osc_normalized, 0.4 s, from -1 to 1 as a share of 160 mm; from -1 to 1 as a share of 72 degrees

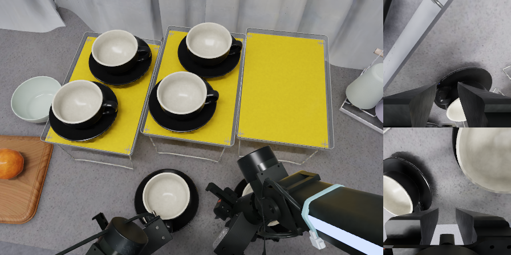R 252 -66 90, -2 44 -90, -54 -76 -36, 26. L 206 116 92, 35 -14 -93, 83 51 23, 30. Camera 149 -9 752, 43 1 -90, -2 -100 -2

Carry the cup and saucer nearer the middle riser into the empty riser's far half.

[-0.112, 0.144, -0.082, 0.098, -0.102, -0.072, 0.45, 0.061, 0.118, -0.046, -0.032, -0.078, -0.402, 0.36]
